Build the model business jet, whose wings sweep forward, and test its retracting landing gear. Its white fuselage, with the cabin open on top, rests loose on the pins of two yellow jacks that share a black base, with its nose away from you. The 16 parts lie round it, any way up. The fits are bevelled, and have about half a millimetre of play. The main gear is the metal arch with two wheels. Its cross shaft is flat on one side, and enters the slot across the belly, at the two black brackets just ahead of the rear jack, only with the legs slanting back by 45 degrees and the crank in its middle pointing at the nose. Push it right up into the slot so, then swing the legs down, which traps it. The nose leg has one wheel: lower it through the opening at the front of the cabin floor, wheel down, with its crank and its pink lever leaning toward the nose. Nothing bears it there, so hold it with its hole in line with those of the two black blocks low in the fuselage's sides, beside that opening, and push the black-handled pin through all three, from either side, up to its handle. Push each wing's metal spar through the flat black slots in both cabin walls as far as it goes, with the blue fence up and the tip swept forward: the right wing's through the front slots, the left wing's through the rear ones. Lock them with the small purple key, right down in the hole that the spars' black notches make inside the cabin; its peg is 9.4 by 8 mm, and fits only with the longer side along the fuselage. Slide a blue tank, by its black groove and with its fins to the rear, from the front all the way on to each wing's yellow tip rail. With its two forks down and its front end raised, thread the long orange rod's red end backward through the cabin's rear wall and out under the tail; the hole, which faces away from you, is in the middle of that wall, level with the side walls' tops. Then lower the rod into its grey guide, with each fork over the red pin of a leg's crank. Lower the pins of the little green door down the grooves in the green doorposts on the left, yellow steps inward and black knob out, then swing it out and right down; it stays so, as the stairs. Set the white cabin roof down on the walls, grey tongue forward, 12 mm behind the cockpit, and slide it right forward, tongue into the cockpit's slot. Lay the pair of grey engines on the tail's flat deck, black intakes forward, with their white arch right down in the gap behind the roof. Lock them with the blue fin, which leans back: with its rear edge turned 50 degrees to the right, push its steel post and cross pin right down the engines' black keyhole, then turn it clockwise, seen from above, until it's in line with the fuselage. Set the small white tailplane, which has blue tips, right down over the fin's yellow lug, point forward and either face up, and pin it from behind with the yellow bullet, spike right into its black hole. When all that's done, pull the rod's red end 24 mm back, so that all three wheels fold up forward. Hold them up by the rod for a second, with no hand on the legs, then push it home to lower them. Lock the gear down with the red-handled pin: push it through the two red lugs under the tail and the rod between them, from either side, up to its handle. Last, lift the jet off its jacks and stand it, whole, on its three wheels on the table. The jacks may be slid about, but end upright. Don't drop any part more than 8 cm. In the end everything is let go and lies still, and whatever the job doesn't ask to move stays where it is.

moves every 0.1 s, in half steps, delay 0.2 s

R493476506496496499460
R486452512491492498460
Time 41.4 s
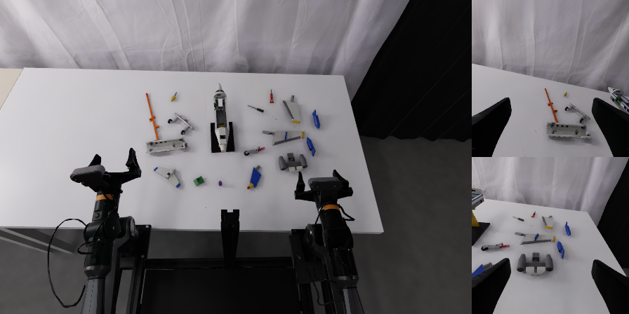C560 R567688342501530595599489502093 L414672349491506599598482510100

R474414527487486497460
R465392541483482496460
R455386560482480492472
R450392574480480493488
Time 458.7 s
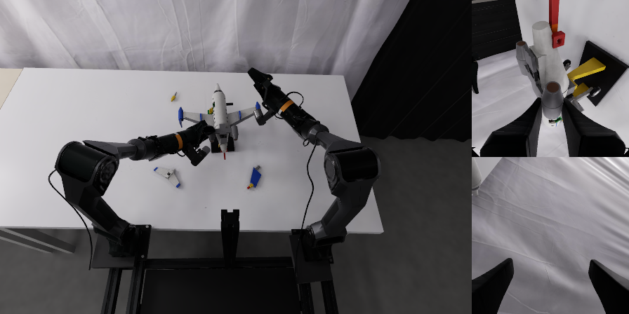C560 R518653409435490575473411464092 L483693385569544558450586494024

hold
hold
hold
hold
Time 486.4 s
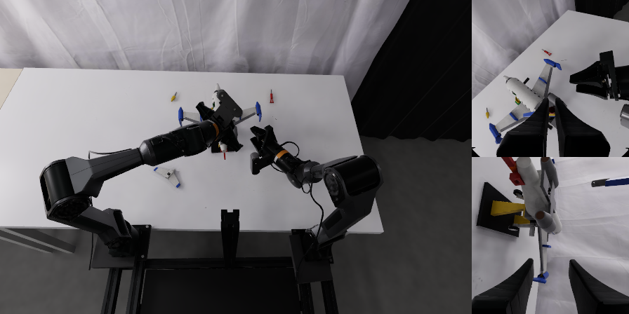C560 R519691381444522580492403522043 L499659371539563567569528434007

R496508501 L511518518464474472494
R496508501 L509510512474482477494
R498506500 L508508506484488485494
L507506504491494490494
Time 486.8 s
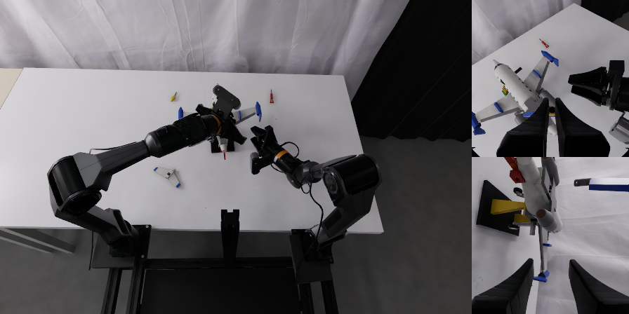C560 R519691381444523580492403522043 L499664374538570560580508440007

L507506504496496491494
L507506504496496491494
L509508504496496491494
L509512502496496491494
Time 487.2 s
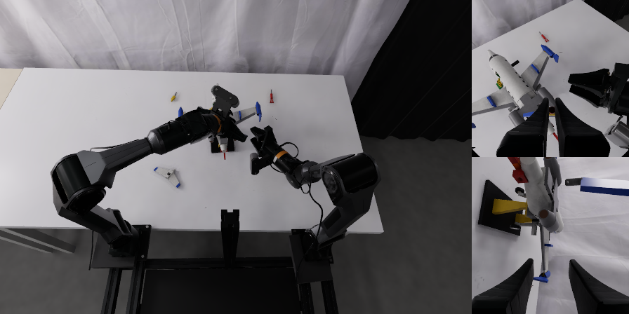C560 R519692381445523580492403522043 L499666375538572558582503443007

L509510502496498493494
L508502500498498492494
L508496500501500494494
L508494500501500494494
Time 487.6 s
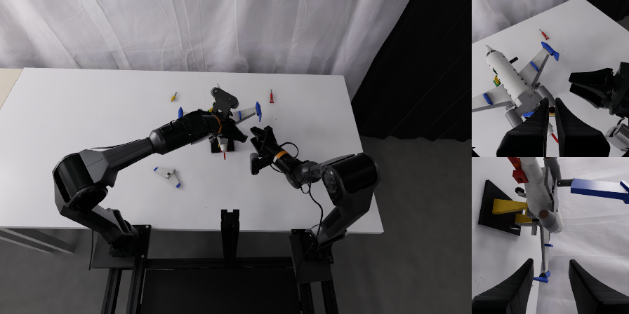C560 R519692381445523580492403522043 L499669375538573557583501444007

L508494500501500494494
L508494500501500494494
L506494501
L504496499
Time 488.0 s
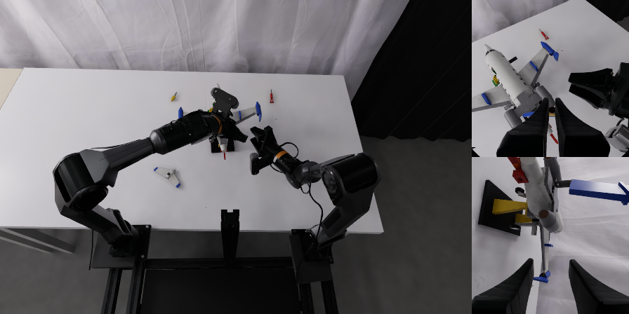C560 R519692381445523580492403522043 L500668375539572557583500444007

hold
hold
hold
hold
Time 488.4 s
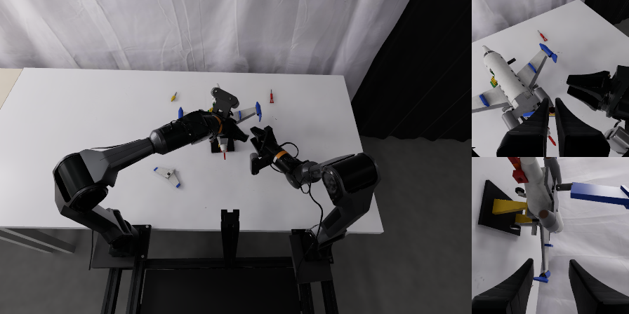C560 R519692381445523580492403522043 L500668375540572557583499444007

L500502502
L500506502
L500506502
L500504502
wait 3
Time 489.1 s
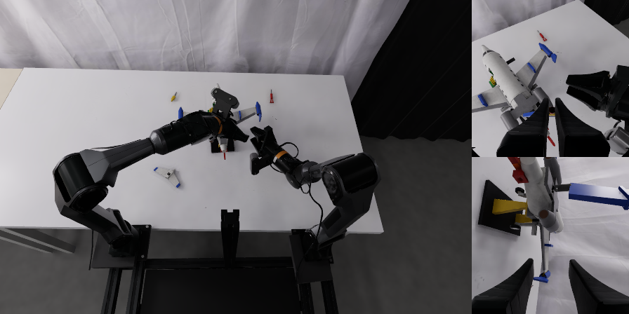C560 R519692381445523580492403522043 L500669375540572557583498444007

L499502504
L499502504
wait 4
L502502500
L502504500
L504508499
L501510498
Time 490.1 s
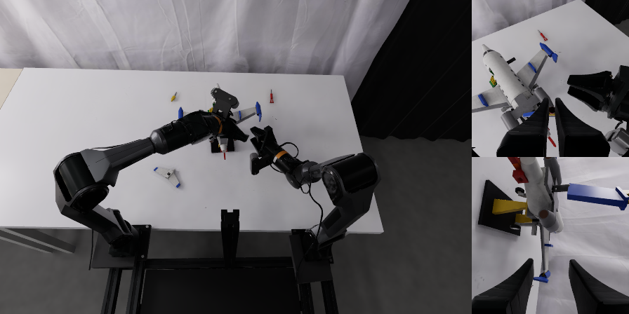C560 R519692381445523580492403522043 L501669375540572557583498444007

L501510498
L500506498
L500504498
L500504498
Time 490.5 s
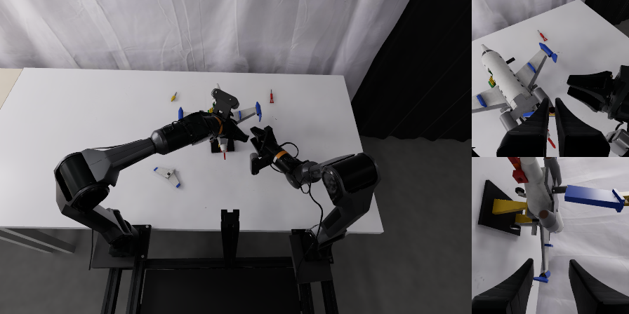C560 R519692381445523580492403522043 L501670376540571557583498445007

L500504498
L500504498
L500504498
L500504498
L500504498
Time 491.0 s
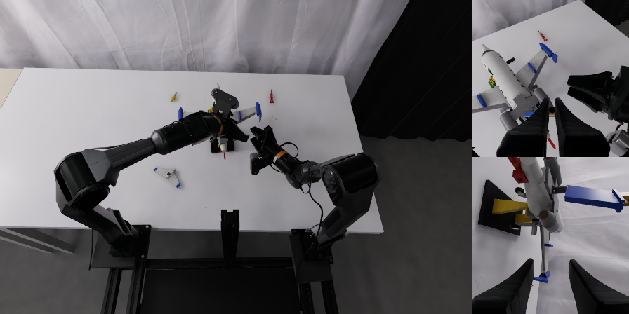C560 R519692381445523580492403522043 L501670376540571558583498445007

hold
hold
hold
hold
